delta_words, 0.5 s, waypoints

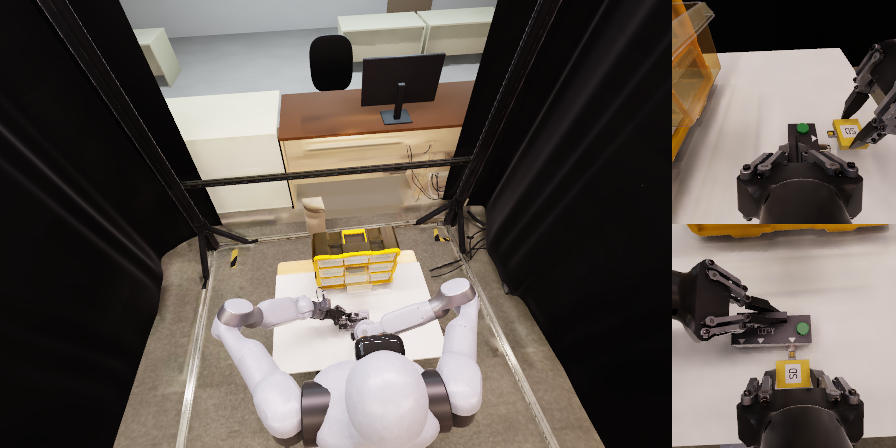R 72 1329 412, -2 96 27, 100 1 5, 48. L 45 1336 494, 76 64 5, 7 0 -100, 13. Camera 1383, -2 78 63, 100 3 0

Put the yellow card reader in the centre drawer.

R up 4 near 1 tipaway 0 close 12 L right 0 tipaway 0 close 11
